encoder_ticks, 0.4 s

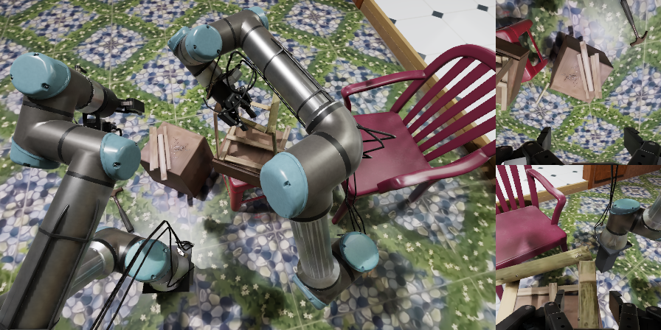R joints 122 -61 54 -42 -108 -24, 399 2 590, -36 -59 -72, -88 47 6, 58. L joints 71 -126 112 -104 -81 -16, 379 362 677, 49 -1 -87, 1 100 -1, 87. Camera -114 32 1247, 47 -3 -88, -4 -100 1
3438,1353,2665,1567,820,1774,58,2858,611,3324,866,1122,1861,87

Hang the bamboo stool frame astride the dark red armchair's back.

3434,1335,2698,1547,818,1771,58,2858,611,3324,866,1122,1861,87
